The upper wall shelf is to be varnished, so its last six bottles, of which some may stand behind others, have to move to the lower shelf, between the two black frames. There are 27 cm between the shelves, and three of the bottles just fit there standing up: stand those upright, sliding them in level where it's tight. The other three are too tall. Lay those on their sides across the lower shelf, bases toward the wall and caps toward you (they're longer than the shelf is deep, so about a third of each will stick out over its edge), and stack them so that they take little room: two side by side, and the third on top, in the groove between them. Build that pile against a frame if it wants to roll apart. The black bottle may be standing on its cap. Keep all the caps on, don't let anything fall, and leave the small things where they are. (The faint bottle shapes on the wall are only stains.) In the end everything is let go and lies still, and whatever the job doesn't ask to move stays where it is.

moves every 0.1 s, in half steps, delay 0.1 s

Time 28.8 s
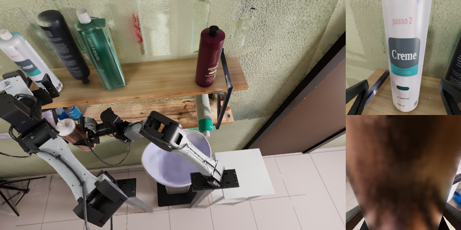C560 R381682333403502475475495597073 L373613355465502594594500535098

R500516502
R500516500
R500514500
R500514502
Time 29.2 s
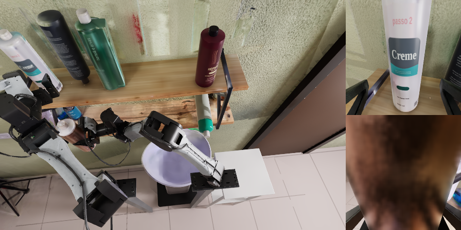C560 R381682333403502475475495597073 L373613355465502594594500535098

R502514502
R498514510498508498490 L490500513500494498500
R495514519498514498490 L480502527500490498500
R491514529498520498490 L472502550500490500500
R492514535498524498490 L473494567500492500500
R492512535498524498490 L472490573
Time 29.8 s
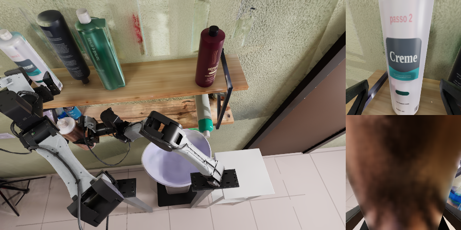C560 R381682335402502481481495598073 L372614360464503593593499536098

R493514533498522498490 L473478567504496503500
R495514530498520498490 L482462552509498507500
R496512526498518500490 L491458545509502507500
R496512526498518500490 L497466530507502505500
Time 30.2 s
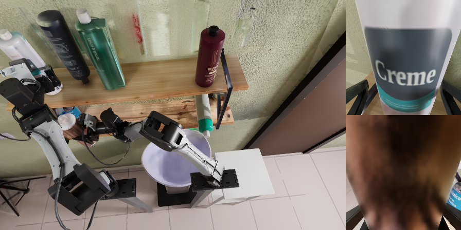C560 R380683340400503492491495599073 L368617371464506593593499536098

R496512524498516500490 L500468516507500505500
R497538522495516493490 L503466509507498505500
R499564520494516489490 L503466507507498505500
R503590523491518482490 L501468506505498505500
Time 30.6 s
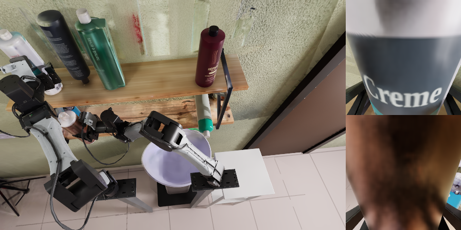C560 R380683344400503500500494600073 L367617373465505593594499535098

R506614525489520478490 L501468504505498505500
R507612535487526480490 L501474504506500503500
R509602544489532482490 L500488502
R511582560490542486490 L500496502
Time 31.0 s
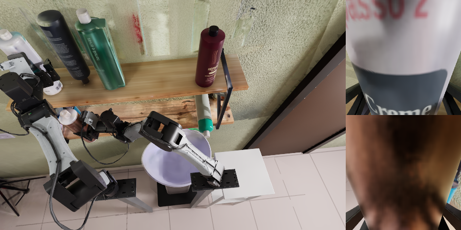C560 R380685347400504508508496600073 L367613374464502593593500536098

R513564573491548491490
R517534584494552497490
R520504592497554506490
R521506584497550504490
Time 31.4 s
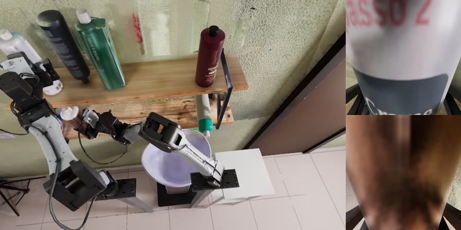C560 R380685353404504526526497597073 L367613374464502593593500536098

R521508572497544504490
R514508551497530504490
R507508533497518504490
R501508520497510504490
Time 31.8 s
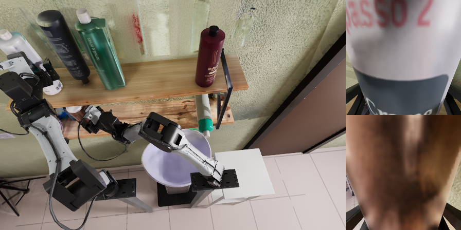C560 R384685362410504544544496590073 L367613374464502593593499536098

R498508514497506504490
R496508512
R496508510
R496510510
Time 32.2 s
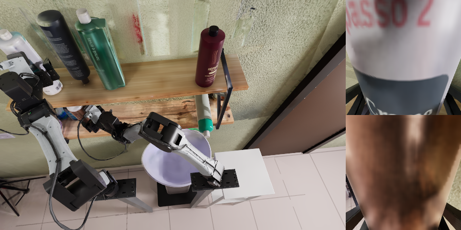C560 R384684363411504546546496589073 L367613374464502593593499536098

R497516506
R499518504
R501512504
R502508502
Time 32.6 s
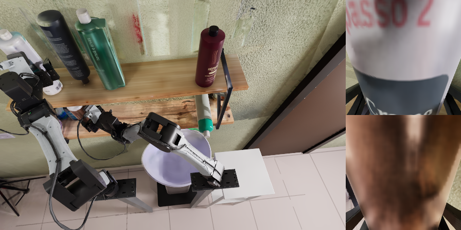C560 R383685364412503547547498588073 L367613374464502593593499536098

R502506502
R500506500
R500506500
R500506500
R500506500
R500506500
R500506500
R500506500
R500504500
R500506500
R500504500
R502534498497498493490
R504562499496498489490
R507578497494500485490
R509592495493498483490
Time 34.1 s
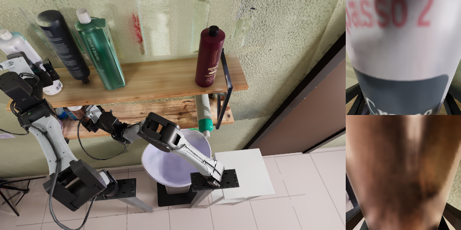C560 R383685364412502547547498588073 L367613374464502593593499536098

R509592495493498481522
R509592495493498481522
R509592495491498478518
R509600491490498476500
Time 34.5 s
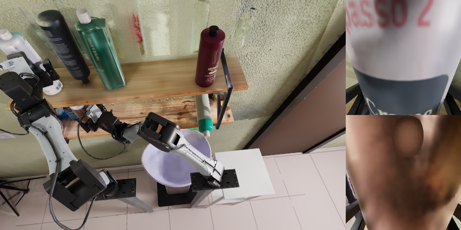C560 R383683365412499547547499588093 L367613374464502593593499536098

R508604489490498476500
R508604487490498476500
R508596487492498476500
R510572487493498483500
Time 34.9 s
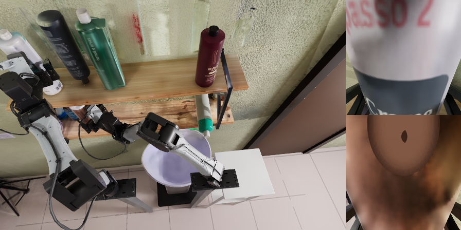C560 R383688365412503548548498588093 L367613374464502593593499536098

R525546482496498487500 L500500500500498500460
R538526478497500491500 L500500500500498500460
R563500469500504498500 L500500500500500500460
R580458466503506507500 L498500500500500500460
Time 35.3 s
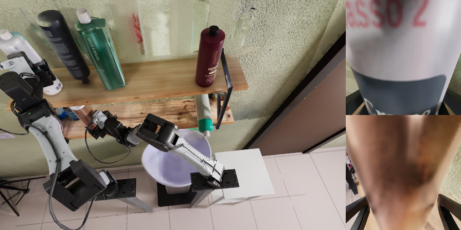C560 R389703363413515547547497588093 L368613374465502594594499535071

R590404466506516513505 L498500500500500500460
R593364464509524518505 L498500500500500500460
R593324450511536520500 L507462495505502505490
R595304438509544520500 L514422488511502510490
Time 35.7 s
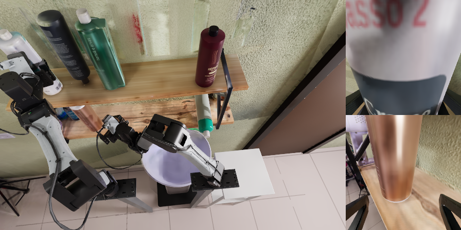C560 R405699356417516553553496585097 L368613374465502593594499535071

R589290433509546520500 L531384470514508512490
R591288437507548521500 L548348451518512517490
R591292460507544519500 L585344412521526521490
R592298478505540517500 L616344380526538526490
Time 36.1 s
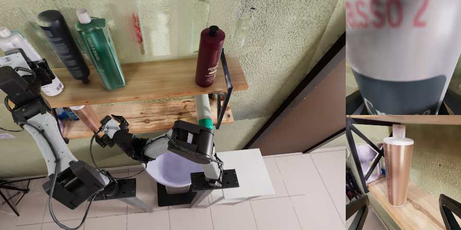C560 R416670343426511567566493574097 L369611373467510594594496533071

R589298514505534519500 L645376347524546526490
R578284534506530523500 L674396335524554528490
R573278554506524527500 L684442343518554525490
R574282568506522527500 L683500363509554520490
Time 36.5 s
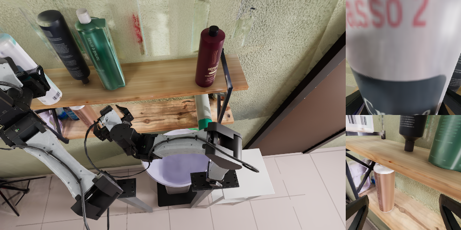C560 R427646343437510577576491564097 L382600351479504598598497521071

R573302574506520523500 L654572411503552509490
R568320569507516521500 L624616446499548504490
R550362554505512519500 L600644479500548500490
R536394544505510517500 L582650493500544500490
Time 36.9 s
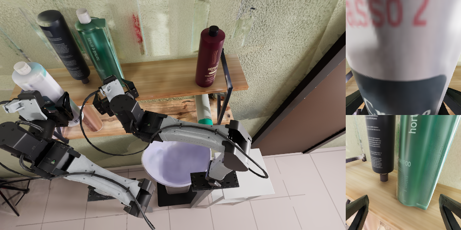C560 R435622357447507584584494554097 L403612335498501600600498502071

R521428521504504515500 L581648500502546502490
R511454508502500510500 L585646503504550503490
R504470499503498507500 L596640505505558505490
R504472499503498507500 L605638504502564502490
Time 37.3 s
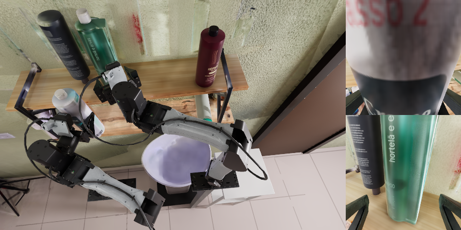C560 R438615361450504586586496551097 L413639337520500598598497480071

R506470499503500509500 L619614504501572504490
R506470499503500509500 L625590503505576509490
R506470499503500509500 L631558502507580509490
R506476499501500506500 L629546504503580507490
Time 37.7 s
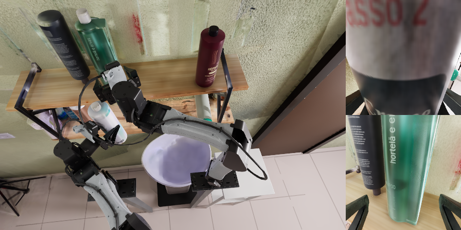C560 R438614361449503586586497551097 L434659338559501580580496441071

R506484499 L635544501500578502490
R504490499 L644546496500578502490
R504496499 L650548485502578502490
R504496499 L651548477504578501490
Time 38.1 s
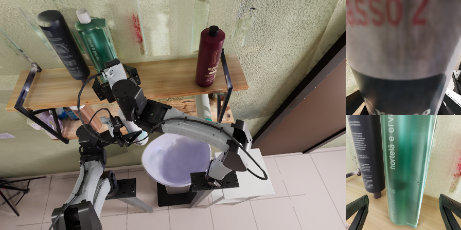C560 R438612361449502586586498551097 L459667338591502541541495409071

R504496499 L641542479512574500490
R504496499 L631526488521572497490
R504496499 L597514515525558494490
R504496499 L570508531528546492490
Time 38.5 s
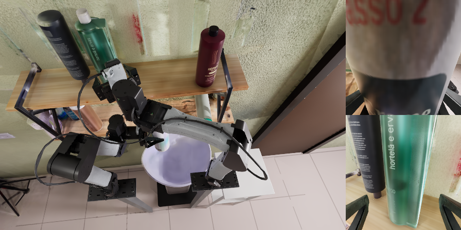C560 R438612361449502586586498551097 L483679336600503500500492400071

R504496499 L530506539523526494490
R502496498 L510502538519512495490
R502496498 L499490520519508495490
R502496498 L497480506519508495490
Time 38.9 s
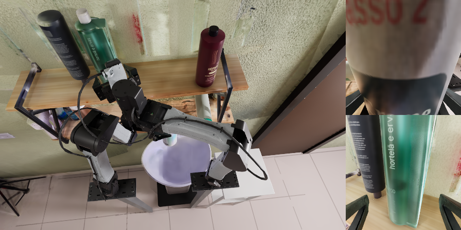C560 R438612361449502586586498551097 L490684344599502489489495401071

R502496498 L494474499519506495490
L494474499517506495490
L494474499517506495490
L494474499515506494490
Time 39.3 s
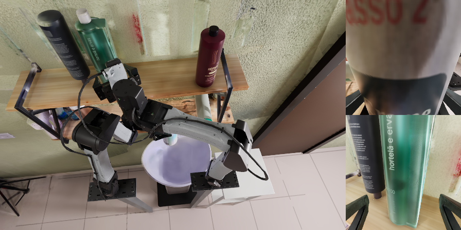C560 R439611361449502586586499551097 L490685344599502489489496401071

L496476499515504494490
L496482499511504496490
L498490500
L500492500
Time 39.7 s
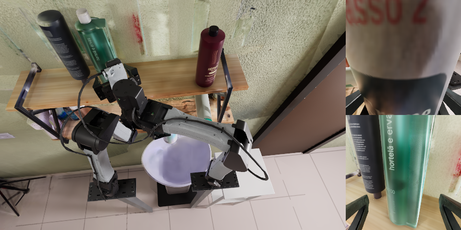C560 R439611361449502586586499551097 L490683344599500486486503401071

L500494502
L500496502
L502496502
hold
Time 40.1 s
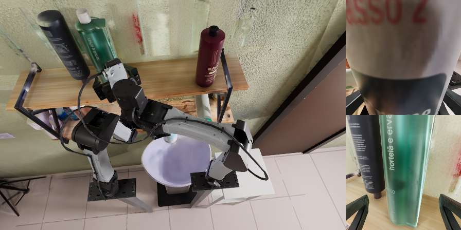C560 R439611361449502586586499551097 L489682344599500485485504401071

hold
hold
hold
hold
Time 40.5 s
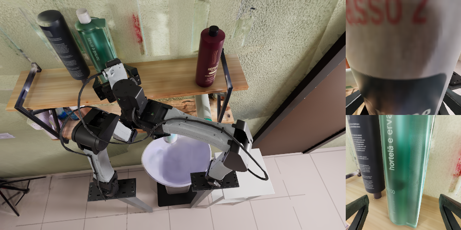C560 R439611361449502586586499551097 L489682344599500485485503401071

R498502516500508500500 L498504512500492502490
R497506532500518498500 L495508519499488504490
R487512543500526498500 L491510529501482504490
R478530551499534494500 L488508539508478503490
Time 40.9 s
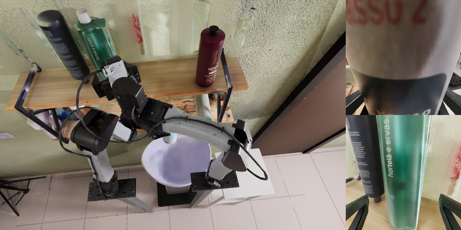C560 R439608362452499587587500548097 L489683345599501487487499401071

R466540551497528493500 L488504539508478501490
R462536547499522494500 L489504535508480501490
R463526545499512496500 L489502531506484501490
R465524545500504498500 L489502529506484501490
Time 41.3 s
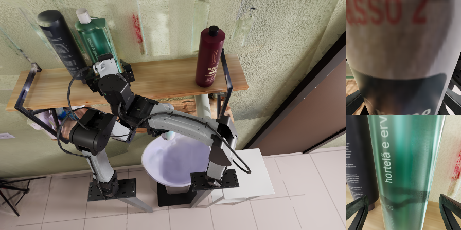C560 R434610368461501592592499539097 L487684350600503499499501400071

R472526548 L488510526502484500490
R473530546 L486520524498484502490
R471530542 L484532528491482503490
R470530540 L479546533483478505490
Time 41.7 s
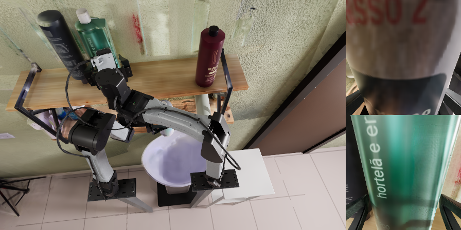C560 R432611374464500593593500536097 L486683354600502507507504400071

R474530538499500496500 L471546546481472503490
R476530539499502494500 L465538557481466503490
R479530529499502494500 L459520569488462500490
R483530520499500494500 L456502572496460499490
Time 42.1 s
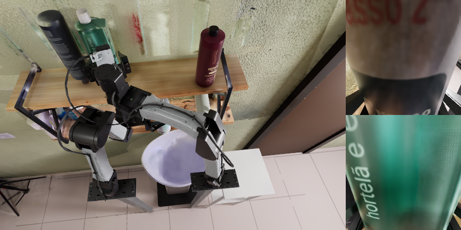C560 R430611379465500594594500535097 L481685362598503520520500402071

R484530514497500493500 L459502567498464500490
R484530512499500494500 L462500559500468498490
R484530512499500494500 L476502539500480498490
R484532514497500493500 L486506522498488500490
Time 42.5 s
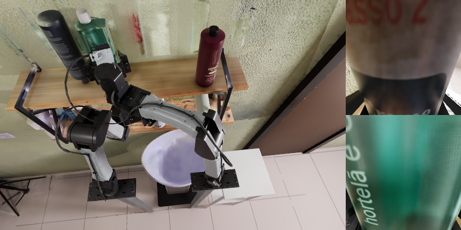C560 R430611380465499594594500535097 L475684371593503538538500407071

R486530512497500493500 L496512512496494501490
R491518509 L499512508
R498506502 L499512506
L499510506
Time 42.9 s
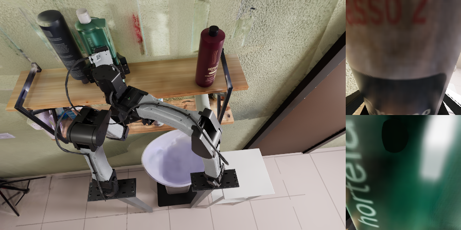C560 R428615381465502594594498535097 L474684372592503540540499408071

L499510504
L499508504
L500508502
L500508502
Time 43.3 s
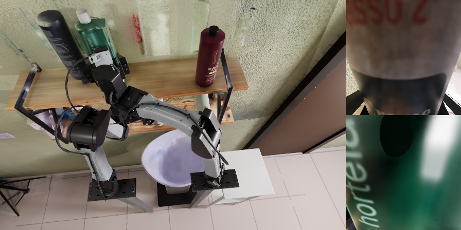C560 R428615381465502594594498535097 L474685372591503541541499409071

L500504500
hold
hold
hold
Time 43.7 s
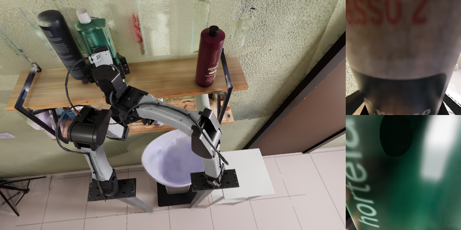C560 R428615381465502594594498535097 L474686373591504541542498409071

hold
R502498500500500500460
R500498500500500500460
R498498498500498500460
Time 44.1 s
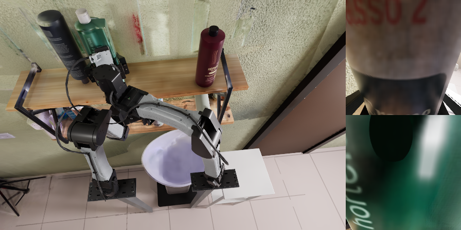C560 R429615381465502594594498535090 L474686373591504541542498409071

R498498498500498500460
R498498498500498500460
R498498498 L500512498498500500490
R498498498 L501524496494500501490
L499532494492500501490
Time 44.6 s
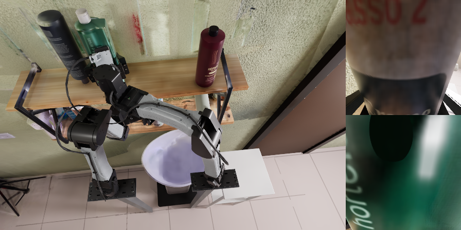C560 R429615381465502594594498535089 L474686373591504541542498409071

L499536494492500501490
R507460493503500507490 L499534494490500500520
R518422491508502513490 L499534494488500502520
R522382473511498510490 L499534492488500502517
